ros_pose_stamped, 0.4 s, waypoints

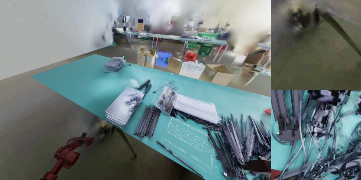R 330 -623 136, 19 -5 -98, -24 -97 0, 74. L 550 395 -26, 61 -1 -79, 1 -100 2, 74. Base. Head 0 40. Camera 222 -1 767, 77 1 -64, 1 -100 0
right_pose: {position: {x: 0.3298, y: -0.6227, z: 0.1359}, orientation: {x: 0.988, y: -0.122, z: 0.095, w: 0.012}}
right_gripper: {position: 0.0738}
left_pose: {position: {x: 0.5496, y: 0.3951, z: -0.0258}, orientation: {x: 0.947, y: 0.006, z: 0.321, w: 0.009}}
left_gripper: {position: 0.0740}
base: {forward: 0.0000, left: 0.0000, turn_left: 0.000}
head: {pan: 0.000, tilt: 0.695}

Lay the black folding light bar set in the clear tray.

right_pose: {position: {x: 0.3299, y: -0.6228, z: 0.1357}, orientation: {x: 0.988, y: -0.122, z: 0.095, w: 0.012}}
left_pose: {position: {x: 0.5495, y: 0.3953, z: -0.0258}, orientation: {x: 0.947, y: 0.006, z: 0.321, w: 0.008}}
base: {forward: 0.0203, left: 0.0001, turn_left: 0.023}
